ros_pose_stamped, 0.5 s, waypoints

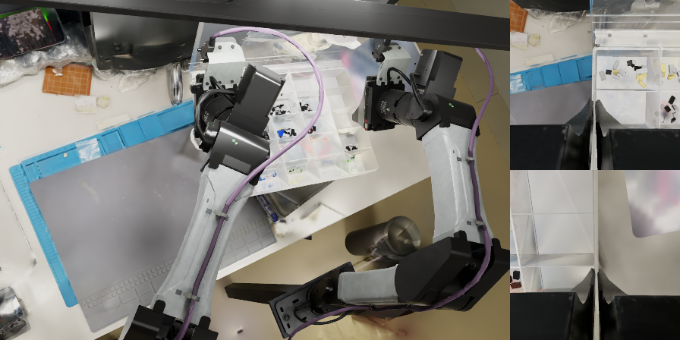R 323 -409 163, 50 -5 -86, -19 -98 -5, 2. L 425 -94 193, 70 -9 -71, -18 -98 -5, 2. Camera 209 135 936, 10 -35 -93, -39 -88 28
right_pose: {position: {x: 0.3231, y: -0.4091, z: 0.1627}, orientation: {x: -0.960, y: 0.098, z: -0.261, w: 0.000}}
right_gripper: {position: 0.0025}
left_pose: {position: {x: 0.4249, y: -0.0942, z: 0.1934}, orientation: {x: 0.921, y: -0.092, z: 0.378, w: 0.008}}
left_gripper: {position: 0.0022}

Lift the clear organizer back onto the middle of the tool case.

right_pose: {position: {x: 0.3259, y: -0.4394, z: 0.1384}, orientation: {x: -0.956, y: 0.084, z: -0.281, w: 0.001}}
right_gripper: {position: 0.0000}
left_pose: {position: {x: 0.4218, y: -0.1277, z: 0.1630}, orientation: {x: 0.918, y: -0.085, z: 0.388, w: 0.006}}
left_gripper: {position: 0.0000}
